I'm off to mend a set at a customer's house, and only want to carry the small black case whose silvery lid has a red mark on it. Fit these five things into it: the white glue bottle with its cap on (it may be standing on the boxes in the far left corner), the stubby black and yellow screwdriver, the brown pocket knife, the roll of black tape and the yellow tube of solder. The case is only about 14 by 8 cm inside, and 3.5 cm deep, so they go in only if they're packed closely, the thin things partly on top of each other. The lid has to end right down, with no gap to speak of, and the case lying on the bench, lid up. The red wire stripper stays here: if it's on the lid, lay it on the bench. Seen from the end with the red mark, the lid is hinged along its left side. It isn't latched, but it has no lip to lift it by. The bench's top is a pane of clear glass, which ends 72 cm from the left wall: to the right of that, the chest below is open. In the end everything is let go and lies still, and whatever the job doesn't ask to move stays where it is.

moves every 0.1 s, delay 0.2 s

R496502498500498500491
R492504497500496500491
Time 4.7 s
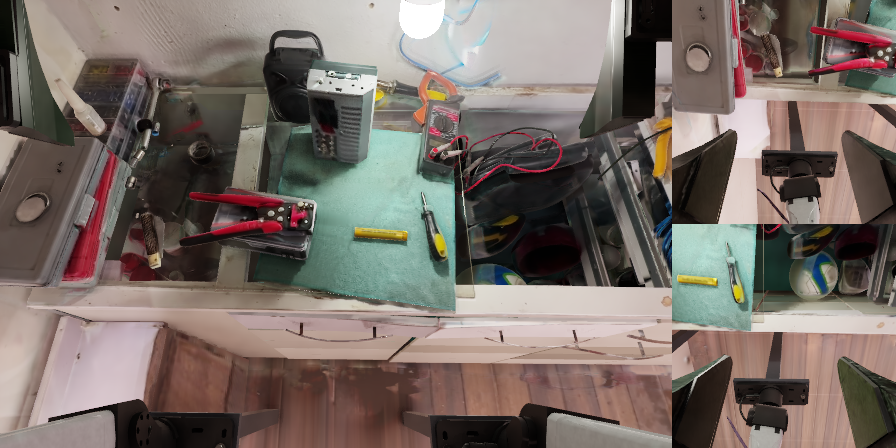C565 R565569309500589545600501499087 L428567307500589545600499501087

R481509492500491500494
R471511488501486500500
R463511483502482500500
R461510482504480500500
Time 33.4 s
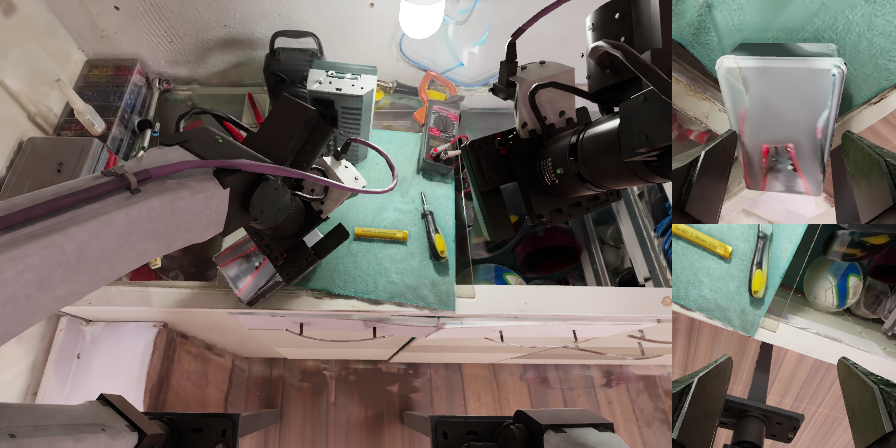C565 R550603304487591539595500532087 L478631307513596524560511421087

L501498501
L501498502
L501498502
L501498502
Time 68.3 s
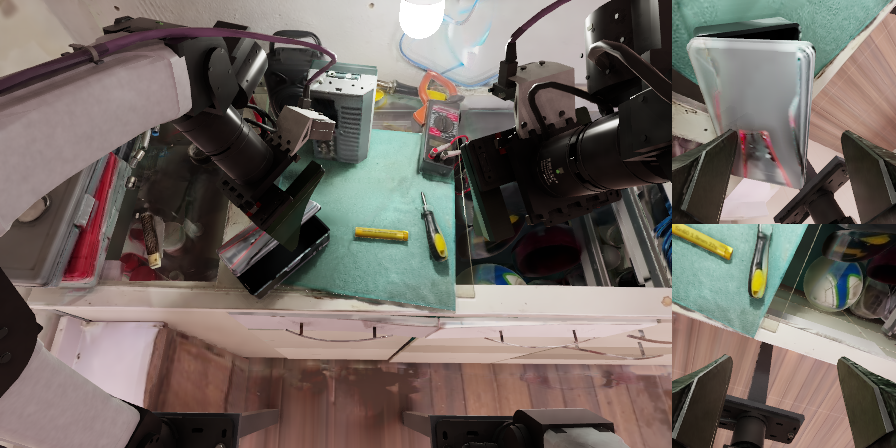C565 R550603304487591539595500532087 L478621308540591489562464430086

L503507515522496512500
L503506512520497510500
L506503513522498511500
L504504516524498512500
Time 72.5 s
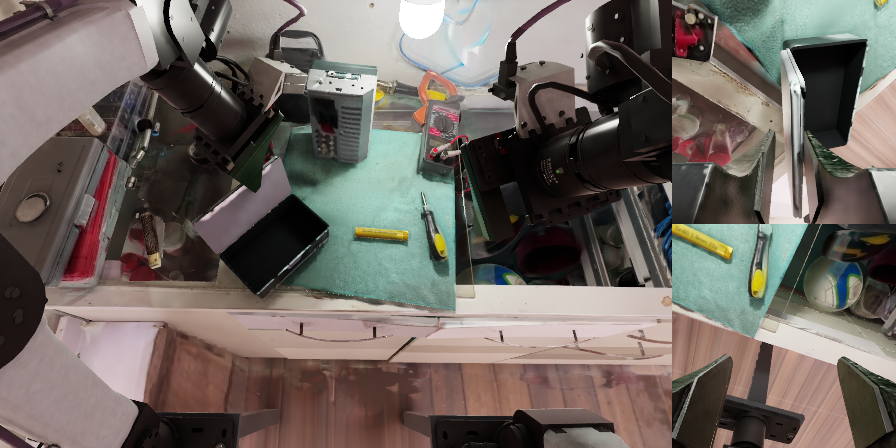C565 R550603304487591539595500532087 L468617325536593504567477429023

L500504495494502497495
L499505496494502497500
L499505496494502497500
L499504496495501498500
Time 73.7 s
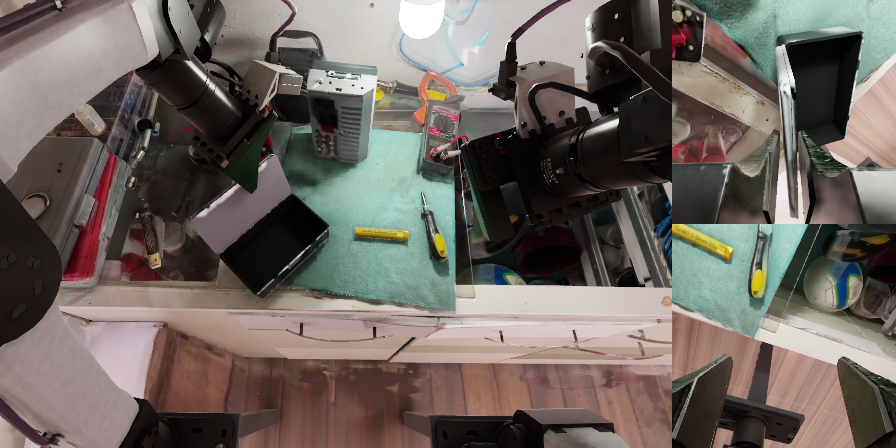C565 R550603304487591539595500532087 L467618325539592496564470429015

hold
L499497500500500501523
L497494501501500501523
L493485501501500501515
L489479501
L483471503
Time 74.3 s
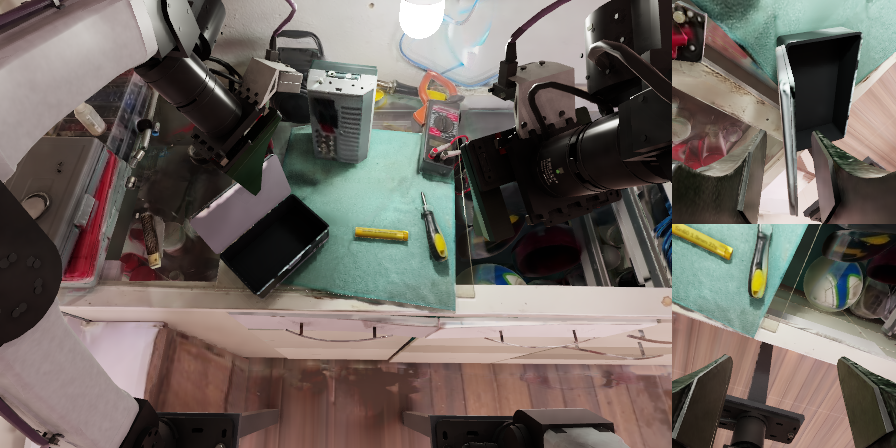C565 R550603304487591539595500532087 L467617325540592496564470429038

L479469504500502501500
L476474509500505502500
L474481512501509504500
L472492517502514506500
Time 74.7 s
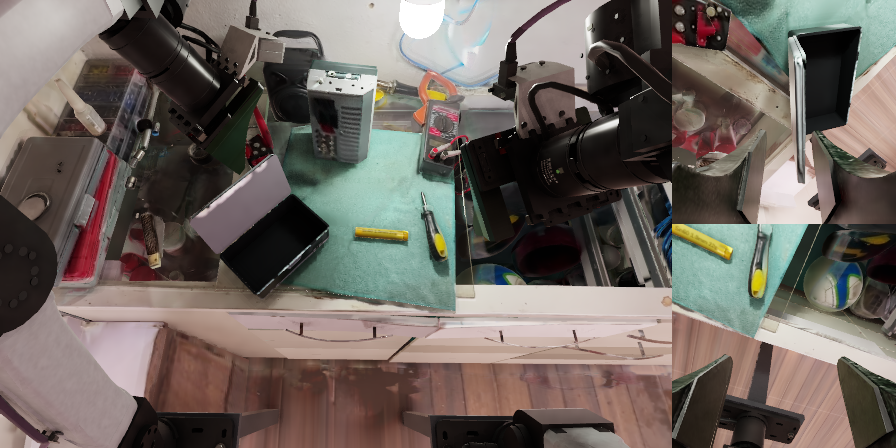C565 R550603304487591539595500532087 L462607329540592501564473429038

L469499520504518507500
L476502512503515507500
L474510513504516507531
L473514515506517508531
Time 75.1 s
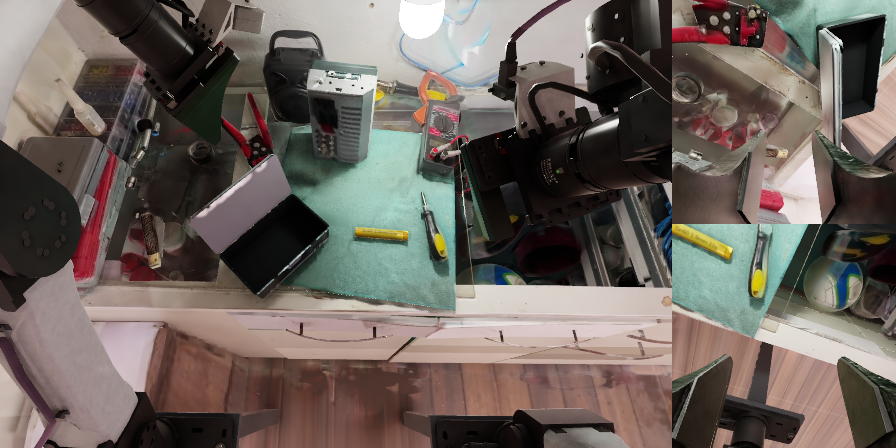C565 R550603304487591539595500532087 L455603338538592502557478421038

L477514516506514507519
L475521518506513507500
L475526522508513506500
L475529526509513506500
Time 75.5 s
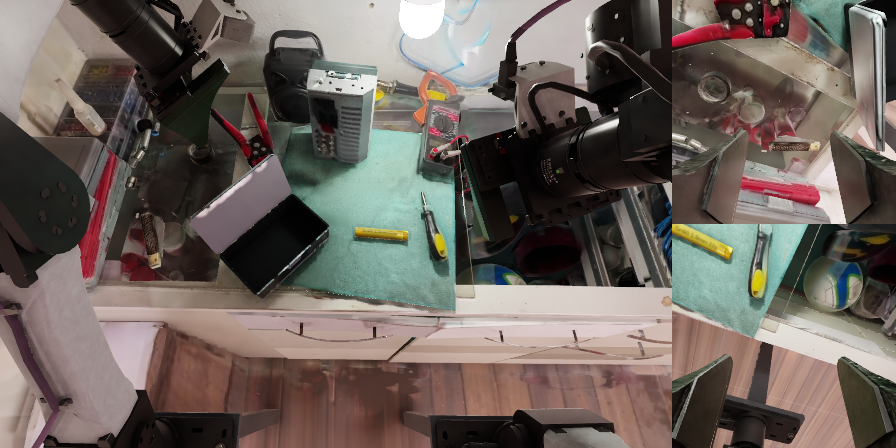C565 R550603304487591539595500532087 L449607342535594500546483413068

L475536527509513506500
L477540525508512505500
L479540522507511505500
L483533520507509505500
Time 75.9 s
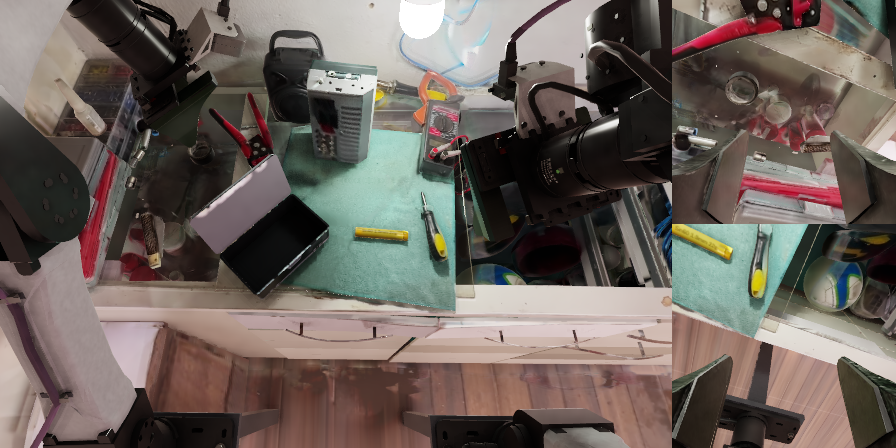C565 R550603304487591539595500532087 L443613348533594503537490407068

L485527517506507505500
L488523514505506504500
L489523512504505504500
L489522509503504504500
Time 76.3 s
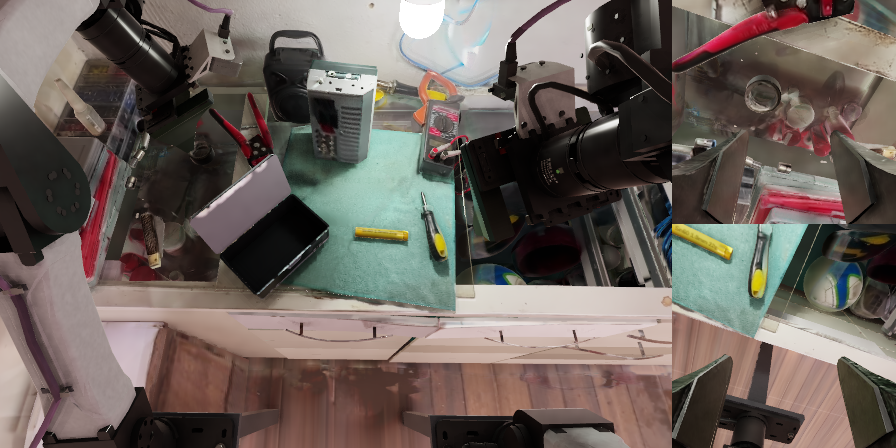C565 R550603304487591539595500532087 L439621352532595505529495404068

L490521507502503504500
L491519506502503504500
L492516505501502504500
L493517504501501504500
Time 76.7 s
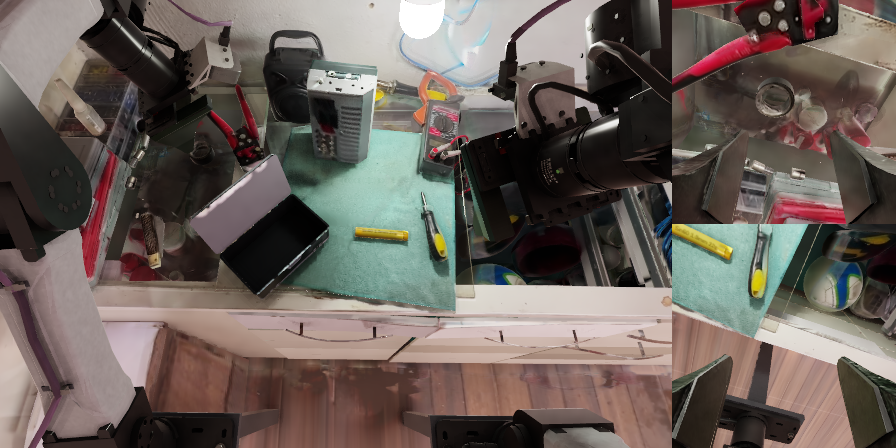C565 R550603304487591539595500532087 L437625355532595506526498403068

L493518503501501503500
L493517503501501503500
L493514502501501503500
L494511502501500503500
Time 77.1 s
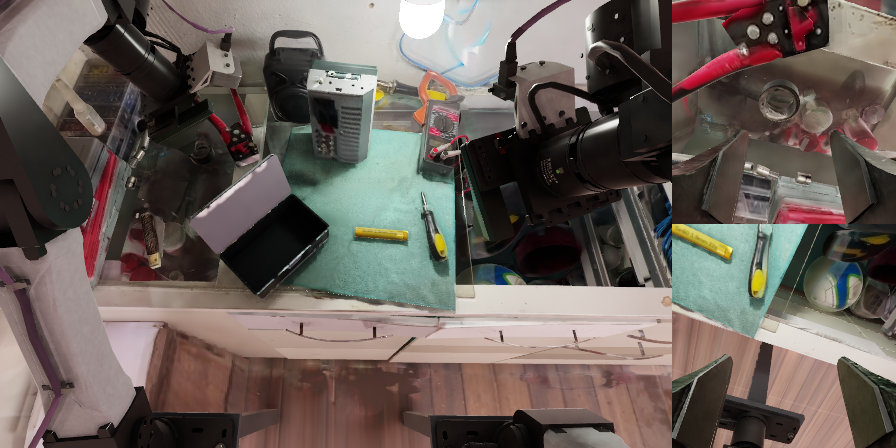C565 R550603304487591539595500532087 L437627355532595506524498403068

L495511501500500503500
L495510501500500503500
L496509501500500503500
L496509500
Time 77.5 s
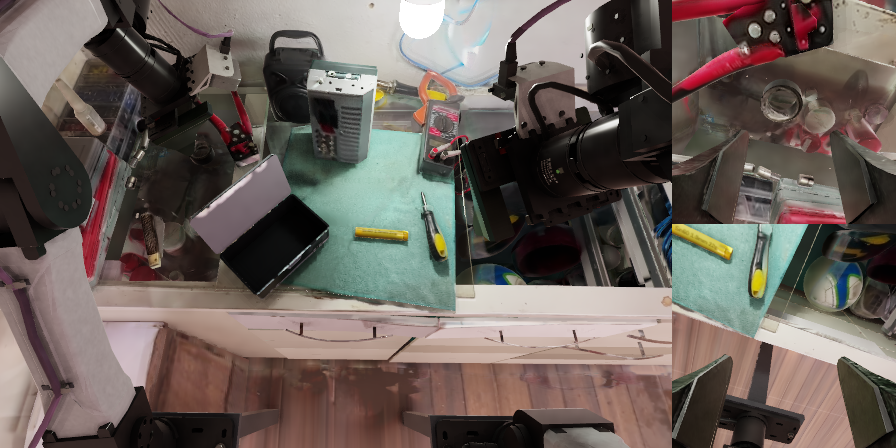C565 R550603304487591539595500532087 L436628356532595507524499403068

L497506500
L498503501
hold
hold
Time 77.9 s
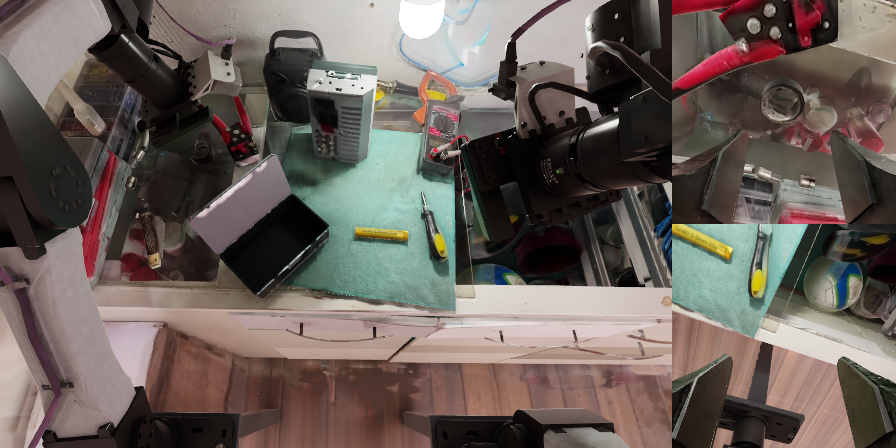C565 R550603304487591539595500532087 L435630356530595507524500403068

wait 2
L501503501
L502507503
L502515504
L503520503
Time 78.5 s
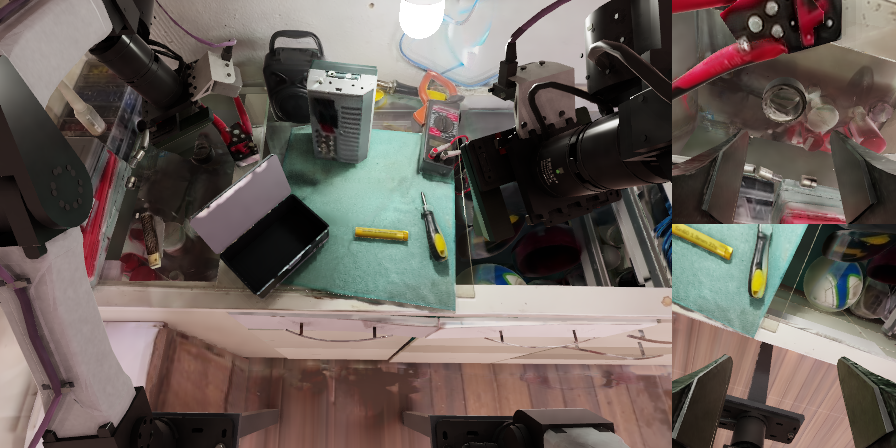C565 R550603304487591539595500532087 L435631356529595507524500403068

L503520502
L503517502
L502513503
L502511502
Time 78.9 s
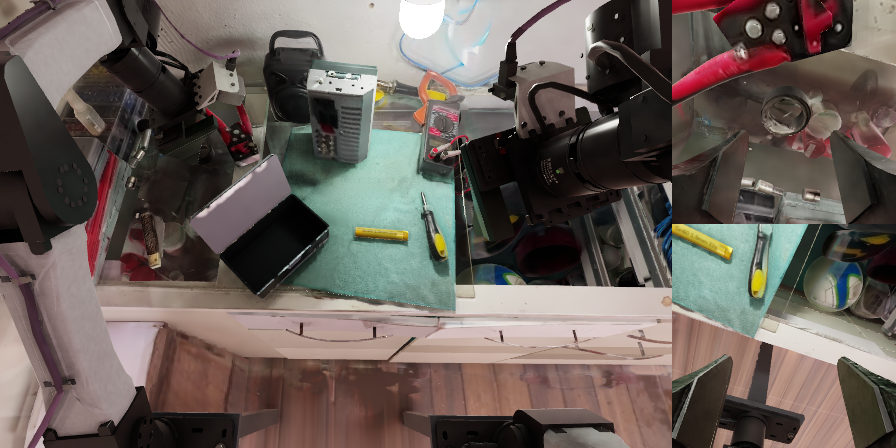C565 R550603304487591539595500532087 L435636357529595506524499403068

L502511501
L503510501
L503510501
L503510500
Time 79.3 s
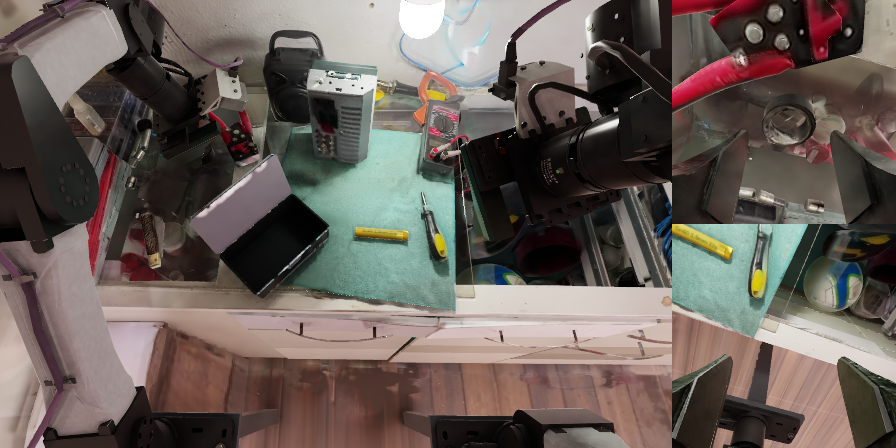C565 R550603304487591539595500532087 L435640357529595507524500403068

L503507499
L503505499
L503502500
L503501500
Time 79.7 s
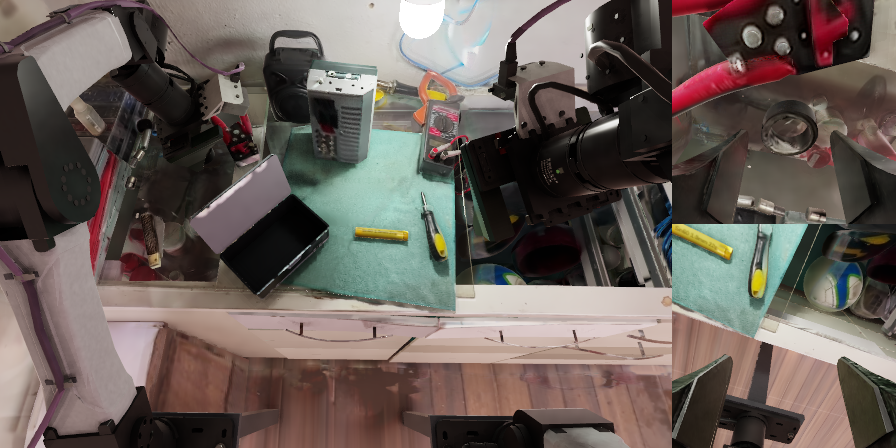C565 R550603304487591539595500532087 L435642357529595507524500403068

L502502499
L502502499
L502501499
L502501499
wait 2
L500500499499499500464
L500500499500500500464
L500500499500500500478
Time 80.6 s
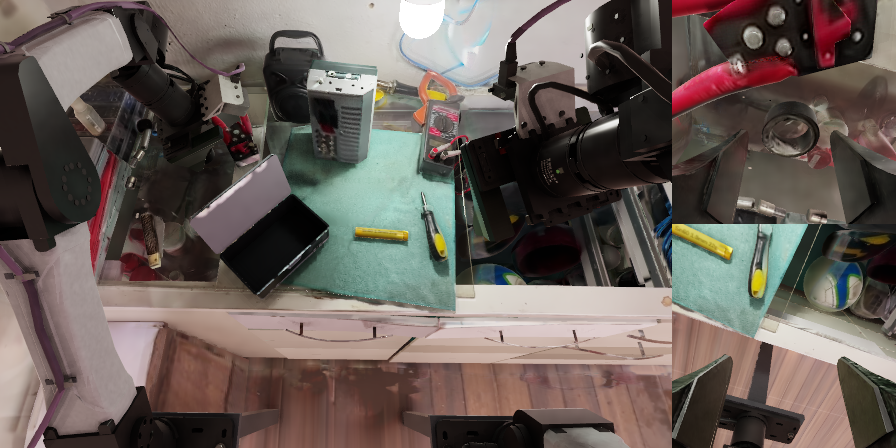C565 R550603304487591539595500532087 L435642357529595507524500403062

L500500500500500500491
L500500500500500500491
L500500499500500500491
L500496500
L500491500
L502480498500499499490
L504468496
L512451490501497496490
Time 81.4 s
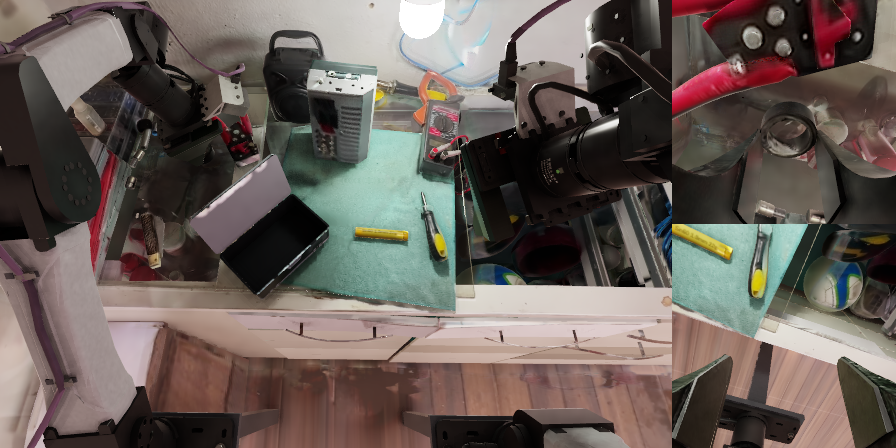C565 R550603304487591539595500532087 L435643357529595507524500403042

L519436485503495493490
L530421479507492490490
L528432482507494490490
L534435477506493488490
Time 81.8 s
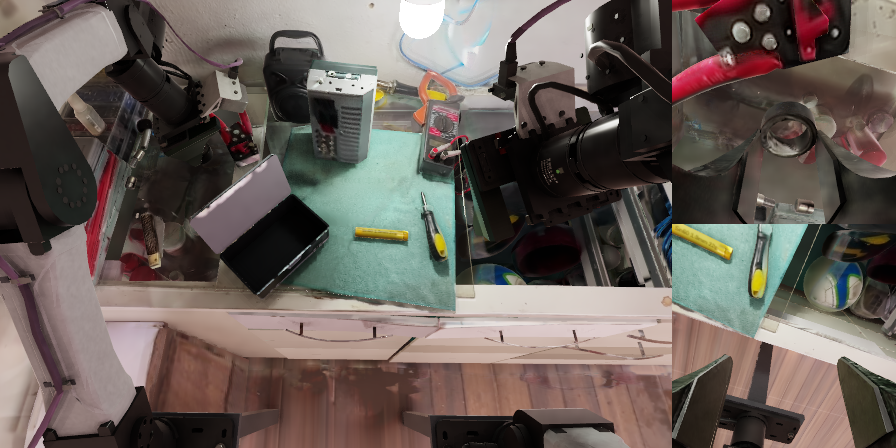C565 R550603304487591539595500532087 L436637354530595506527498404042

L537440474505491486490
L542438465505490484490
L547428466508489483490
L536440481509491486490
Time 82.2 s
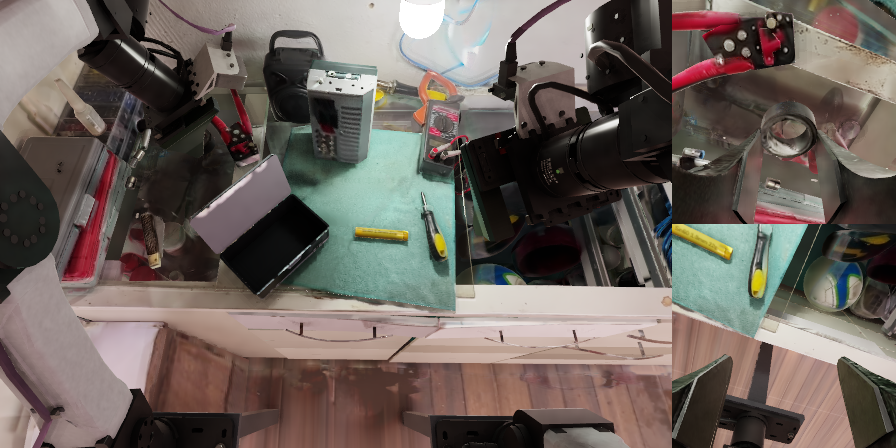C565 R550603304487591539595500532087 L444622346538592512534499406042

L536442482510490486490
L535455481507489488490
L539460475506488489490
L540458478508488490490
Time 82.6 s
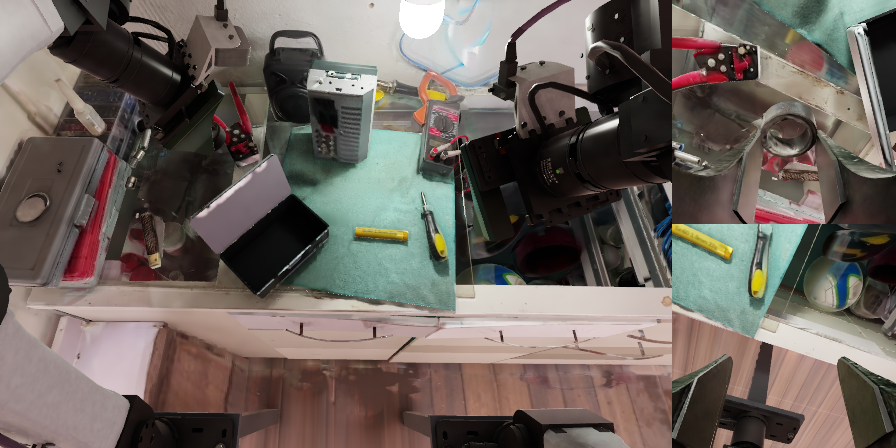C565 R550603304487591539595500532087 L454608337545587520543499410042

L539464479509486491490
L538471480508484493490
L535477481508483496490
L533487485506482500490
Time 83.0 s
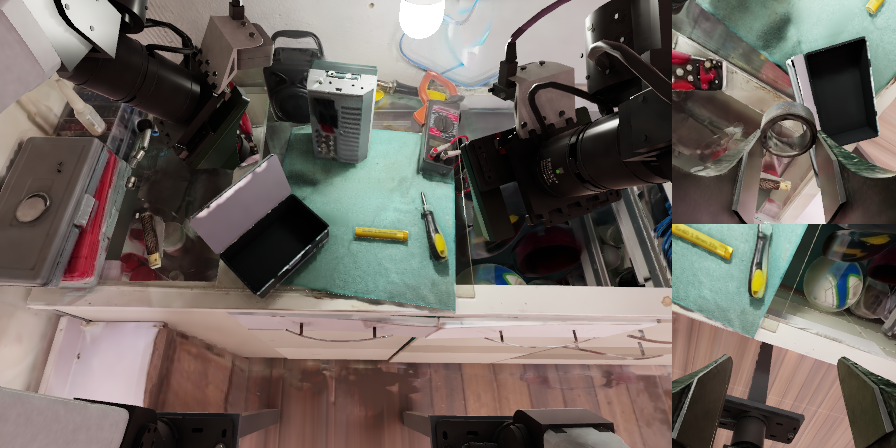C565 R550603304487591539595500532087 L465602327548584525552496414042

L529496487504481502490
L520496495504483502490
L512506501502486505490
L507512507501488507490
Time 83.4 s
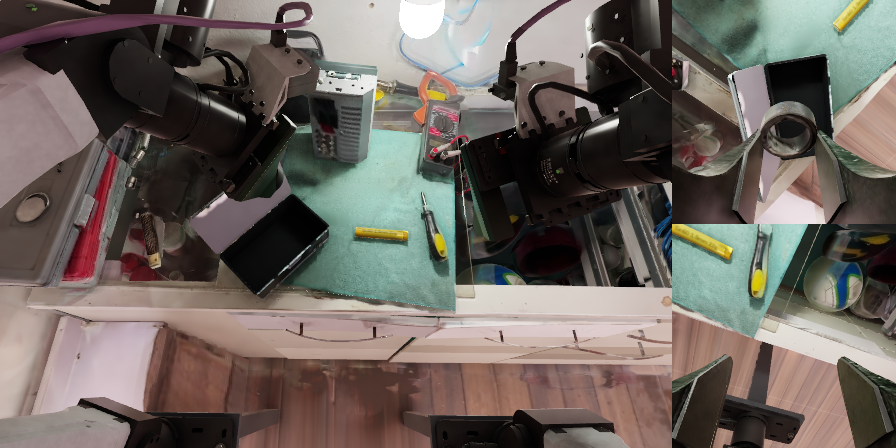C565 R550603304487591539595500532087 L476604317543586528561495421042

L506517508500491507490
L506528507497494509490
L504530507497495509490
L504526509498496508490
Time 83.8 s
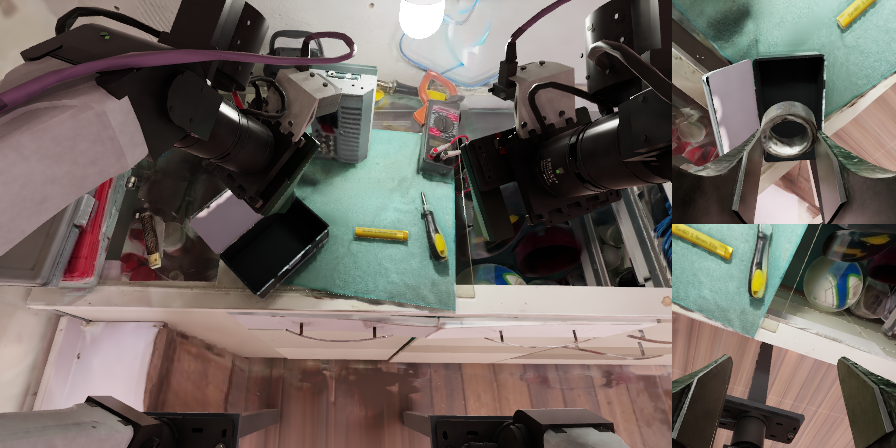C565 R550603304487591539595500532087 L478611316533591526568497427042

L503514509501497505490
L503509510502497503490
L504507510503498502490
L505509509503499502490
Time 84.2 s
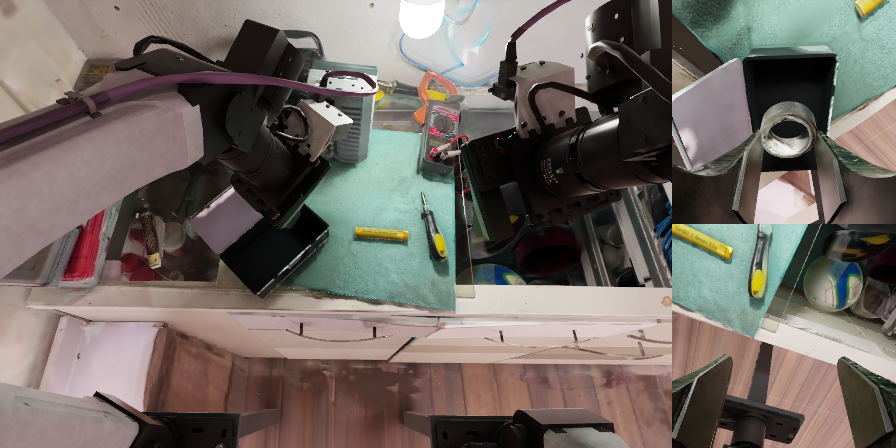C565 R550603304487591539595500532087 L479621315523595519570497429042

L506509507502499501490
L505505507503499501490
L505503508504499500490
L505503508504499499490
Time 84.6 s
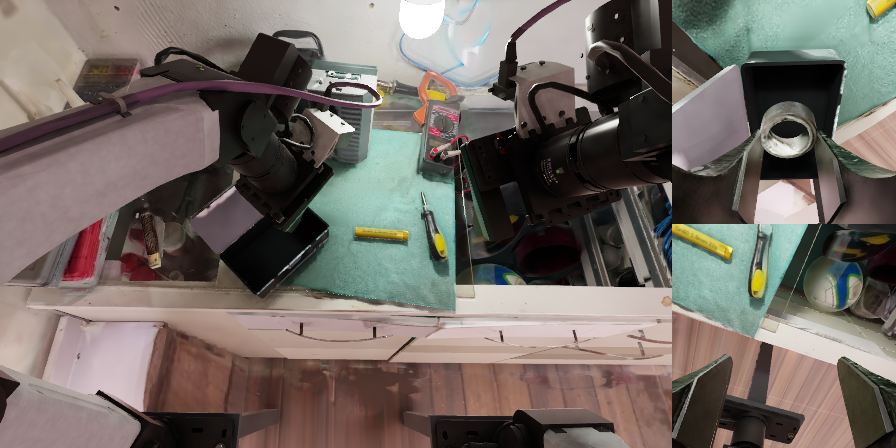C565 R550603304487591539595500532087 L479626316520596518571498429042

L505503508504499499490
L505502508504499499490
L506500508504499499490
L505500508504499499490
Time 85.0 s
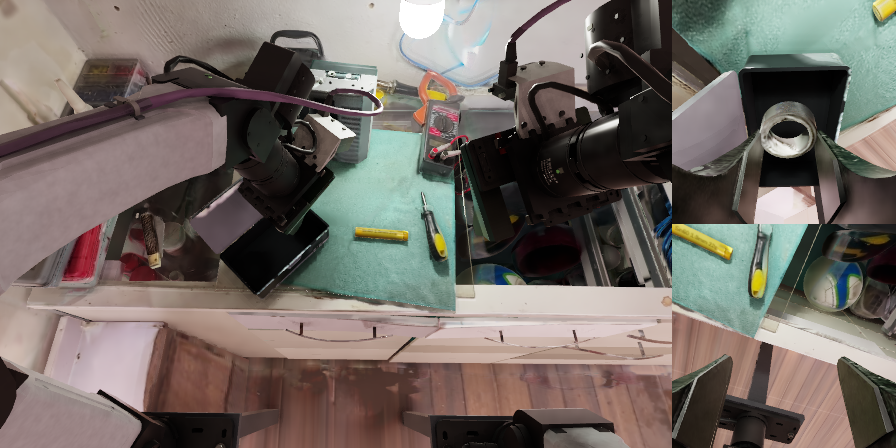C565 R550603304487591539595500532087 L479628316520596517571498429042

L505498508504499499490
L505497507504500499490
L504496507504500499490
L504496507504500499490
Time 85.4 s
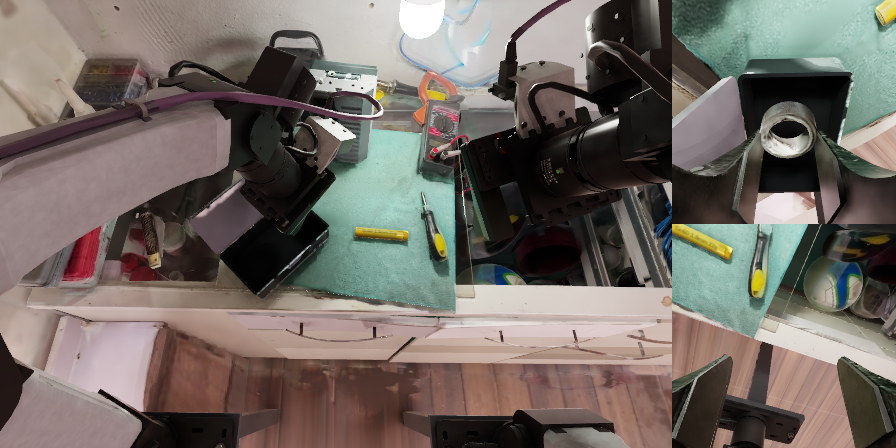C565 R550603304487591539595500532087 L479630316520596517571498430042

L504496506504500499490
L504495506504500499490
L504495505504500500490
L503496504
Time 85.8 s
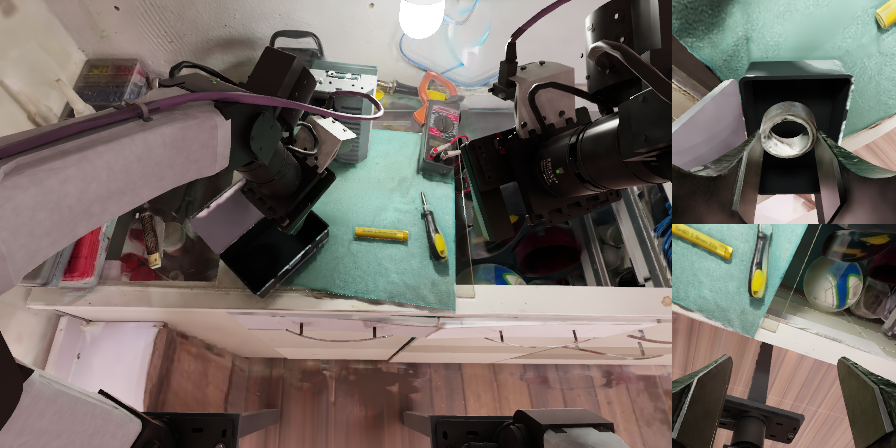C565 R550603304487591539595500532087 L479630317520596518571498430042

L502496503
L500496503
L500496502
L500496501
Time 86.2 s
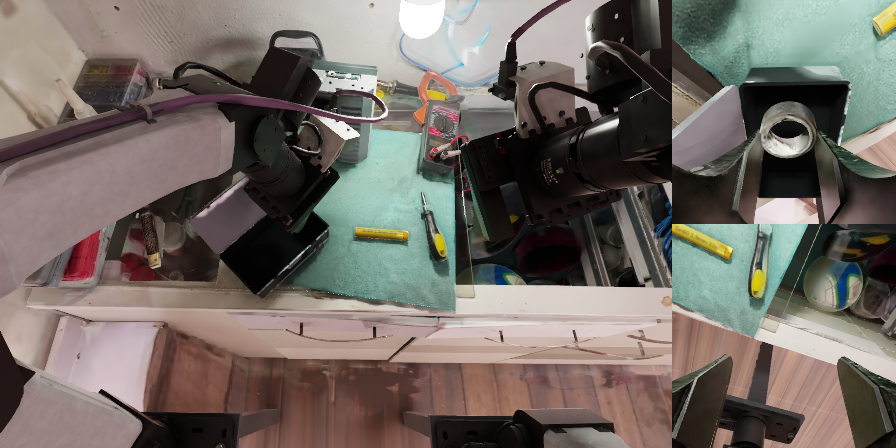C565 R550603304487591539595500532087 L480630317520596520571500429042

L500496501
L500496501
L500497501
L500496501
L500497501
L500497501
L500497501
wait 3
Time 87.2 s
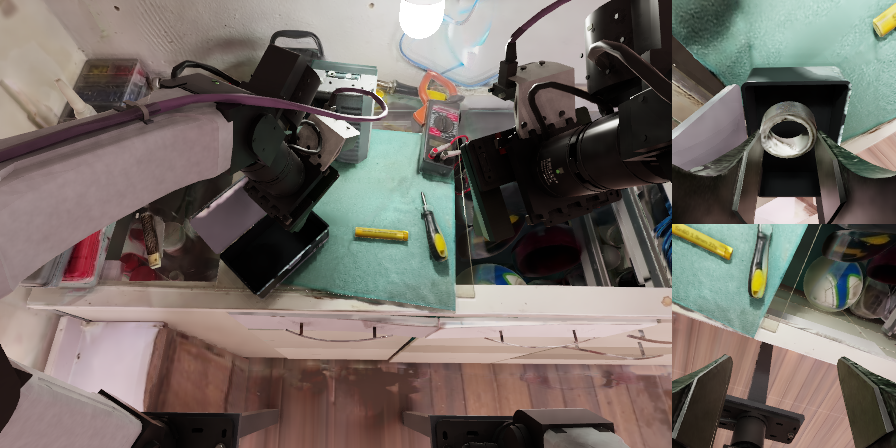C565 R550603304487591539595500532087 L480629318520596521571500429042

hold
L503501500
L505503500501499499490
L505504500
L506507500
L504510498
L503512497
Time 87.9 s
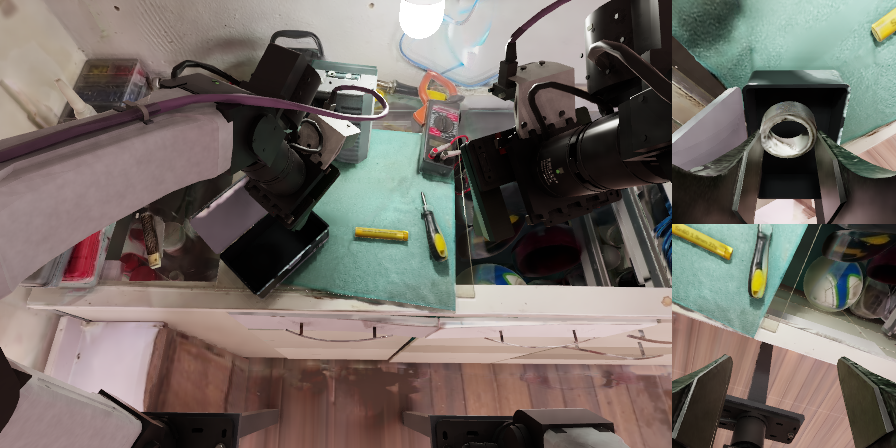C565 R550603304487591539595500532087 L481629318521595522572500430042

L502514497
L502515497
L502515497
L502518497
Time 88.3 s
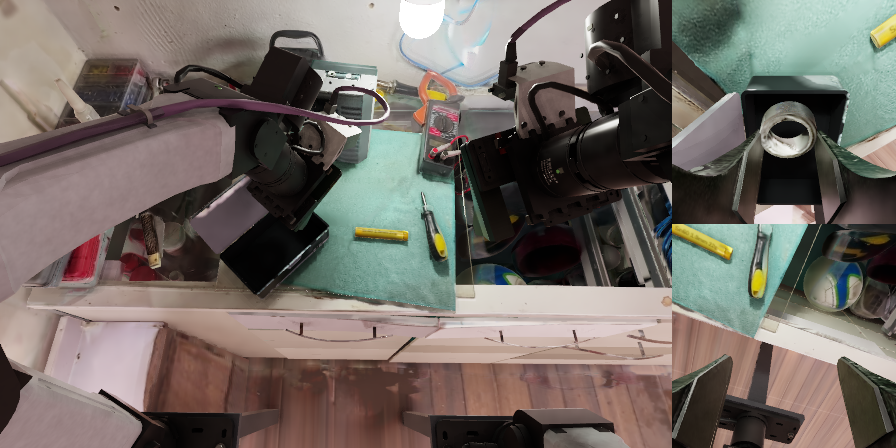C565 R550603304487591539595500532087 L482630319522595524572501430042

L502519497
L502520497497501501490
L502522496496501502490
L502524496496501502490
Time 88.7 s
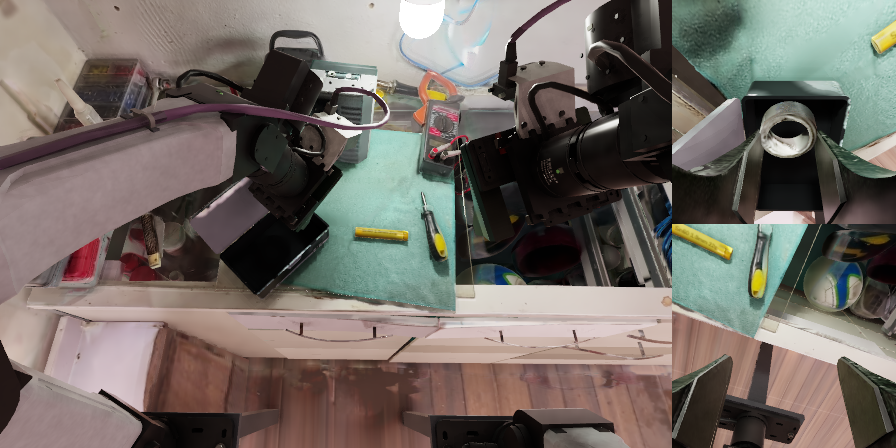C565 R550603304487591539595500532087 L482630319523594525572501431042

L501525495496501502490
L501526495496501502490
L501526495496500502490
L501526495495500502490
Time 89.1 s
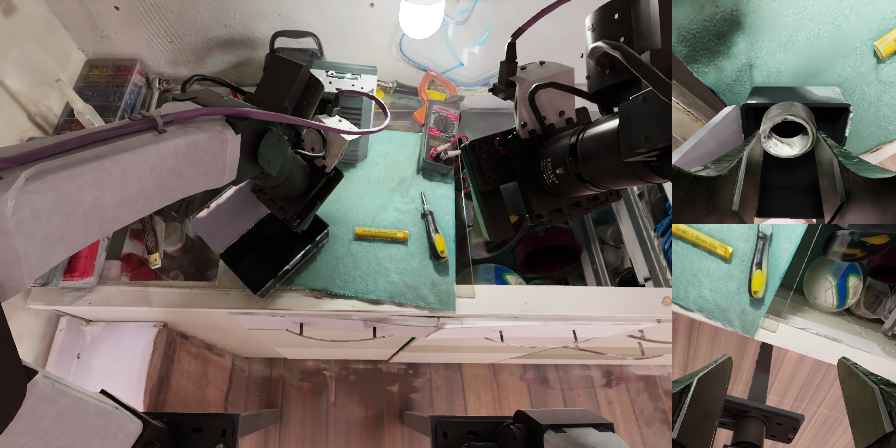C565 R550603304487591539595500532087 L483632320523594526572501430042

L500527493495501503490
L500500500500500500490
hold
hold
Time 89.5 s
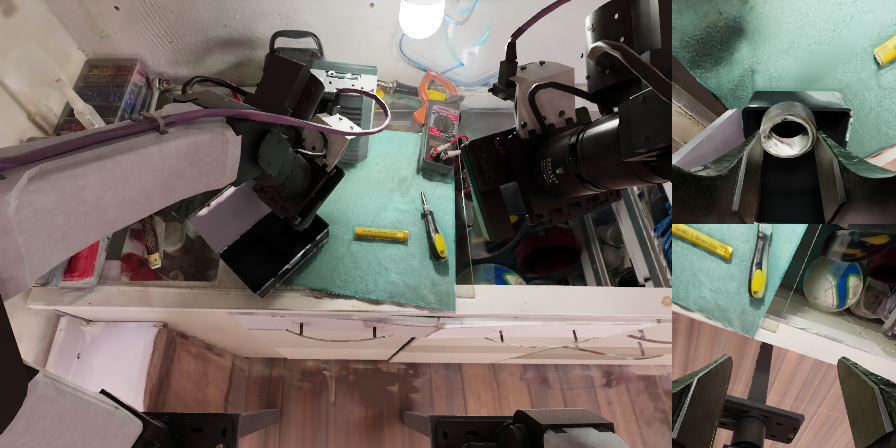C565 R550603304487591539595500532087 L483632321524593527572502431042

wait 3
L500500498
L499499497
L497499494497500501490
L496499491496500502490
L495499491496500502490
L494498490496500502490
L494498489496500503490
L494498489496500503490
L494499490496500502490
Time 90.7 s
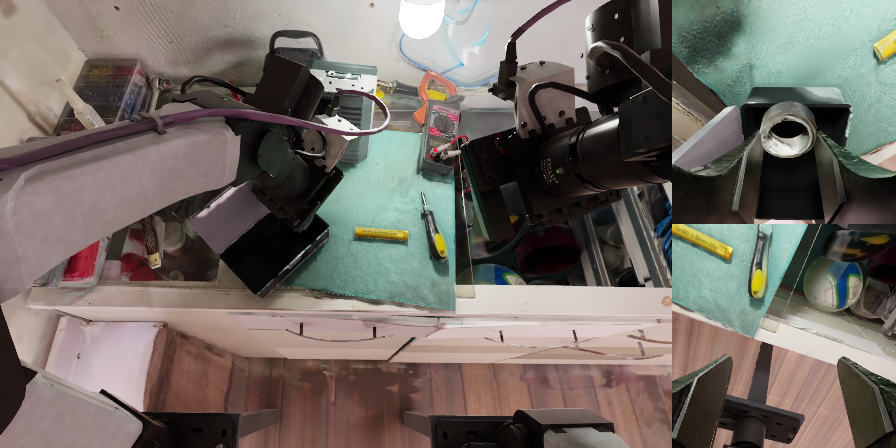C565 R550603304487591539595500532087 L482632320523594525572501431042

L495499490496501502490
L496498492497501502490
L496498493497501502490
L497498495
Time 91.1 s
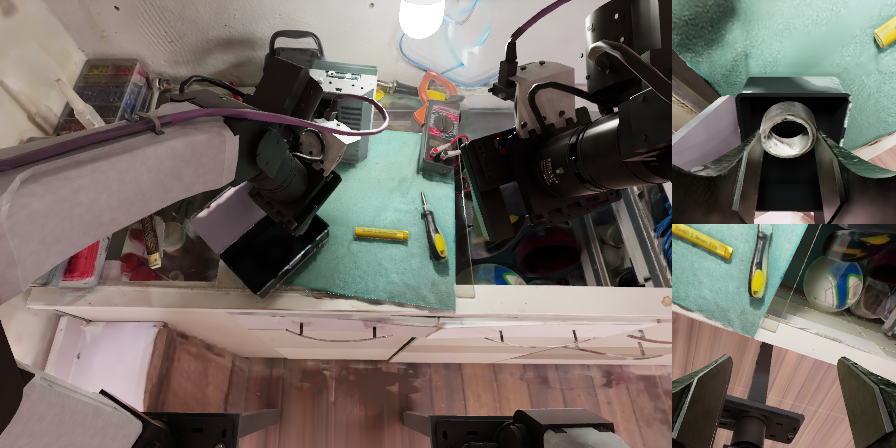C565 R550603304487591539595500532087 L481632318521595523572500431042

L498498496
L499498497
L499498498
L499497499
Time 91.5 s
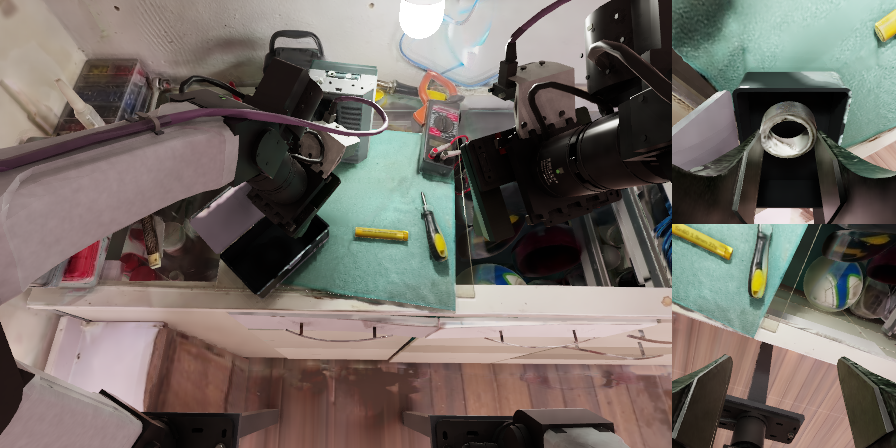C565 R550603304487591539595500532087 L481632317521595521572500431042

L500497500
L500498501
L500498501
hold
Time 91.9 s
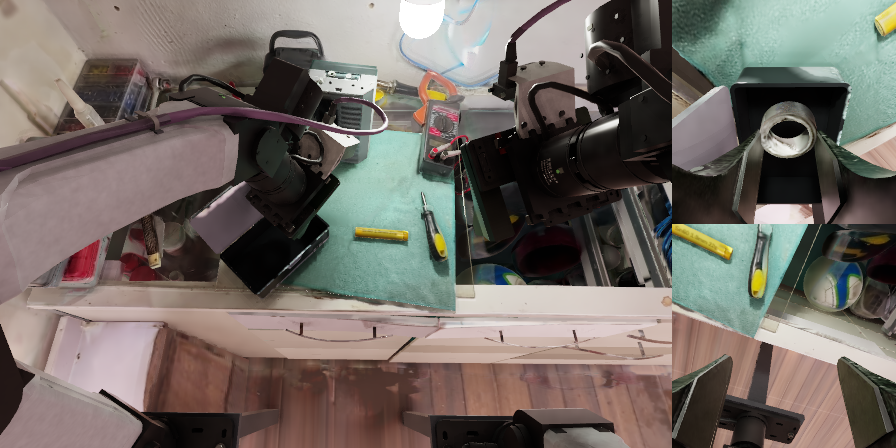C565 R550603304487591539595500532087 L481632316520596520572500431042

hold
hold
hold
hold
hold
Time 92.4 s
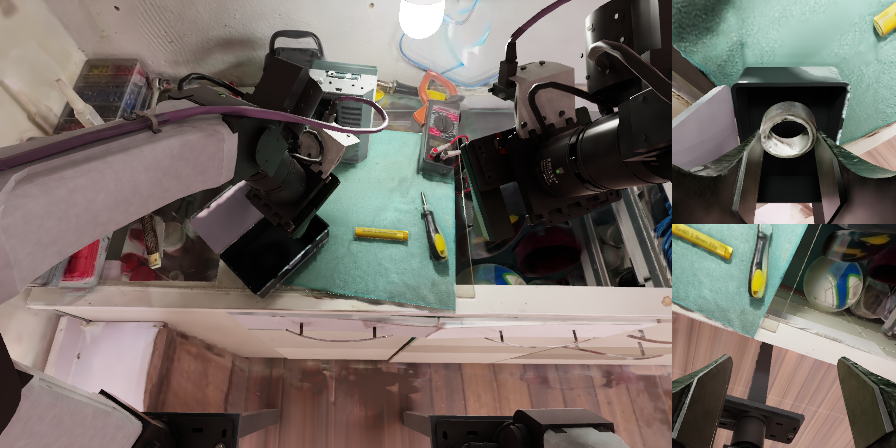C565 R550603304487591539595500532087 L481632316520596520572500431042

L501503502501500499490
L502505504
L502506504
L502509504
L503512504
L503514504
L503516504
L503520502
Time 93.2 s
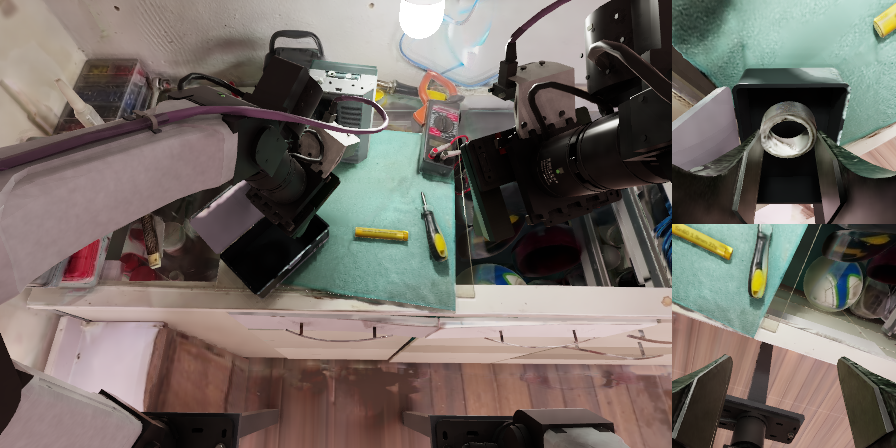C565 R550603304487591539595500532087 L481631317520596521572500430042

L503522501
L502525500
L502528498
L502529497497500501490
